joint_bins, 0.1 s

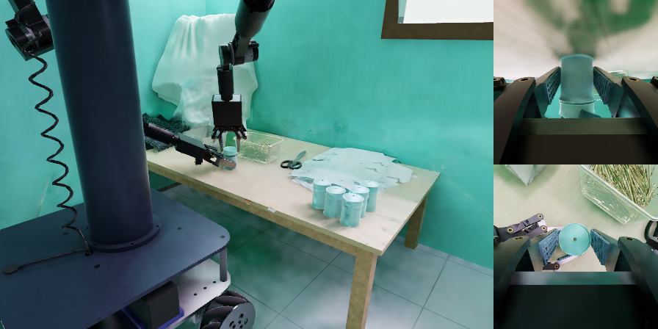R joints -40 107 -31 50 42 19, 449 69 77, 30 26 -92, 67 -74 0, 49. L joints 70 80 -39 95 34 28, 447 69 23, 77 -44 -46, 50 87 0, 48. Camera -319 -758 452, 67 65 -36, 70 -72 0

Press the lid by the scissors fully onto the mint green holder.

128 128 129 128 128 128 132 128 128 128 128 128 128 128
